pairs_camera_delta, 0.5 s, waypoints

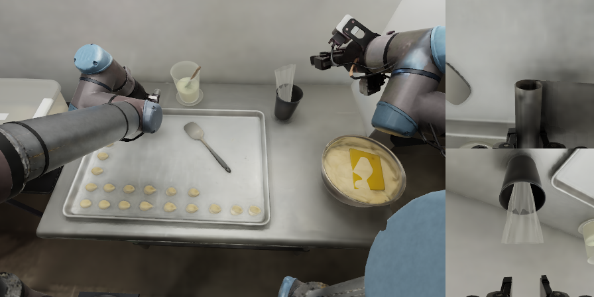R 270 -253 664, -37 -29 88, -89 39 -24, 30. L -259 -145 857, 18 21 96, -98 -1 18, 24. Camera 752, -1 -53 -85

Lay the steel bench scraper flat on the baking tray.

R: position x=+0 y=+0 z=+0 | L: position x=+2 y=+47 z=+11 rotation rx=+0.1 ry=+0.0 rz=+0.0 grip=-24
